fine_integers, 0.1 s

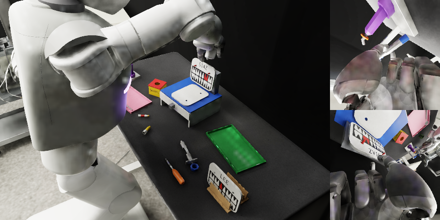R 569 24 253, 0 20 -98, -99 -10 -2, 19, tips -48 -80 195, -45 -105 194, -30 -74 98, -9 -79 96, 11 -86 85. L 328 488 90, 90 13 -42, -16 99 -2, 15, tips -47 82 193, -47 107 195, -25 80 101, -5 81 94, 14 86 83. Camera -126 -782 819, 40 66 -63, 86 -52 0
56866,2380,25258,-22204,20049,2036,1915,-4787,-7952,19485,-4507,-10464,19391,-2997,-7402,9808,-898,-7946,9571,1097,-8623,8458,32801,48807,8957,-1703,19992,783,1521,-4684,8223,19341,-4697,10687,19476,-2514,7979,10099,-460,8138,9366,1360,8612,8315

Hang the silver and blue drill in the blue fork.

56868,2372,25251,-22205,20038,2019,2165,-4766,-7994,19464,-4495,-10430,19376,-2997,-7402,9808,-900,-7949,9568,1097,-8623,8458,34696,49088,9102,-1630,19990,808,0,-4693,8207,19349,-4697,10689,19476,-2514,7980,10099,-460,8138,9366,1360,8612,8315
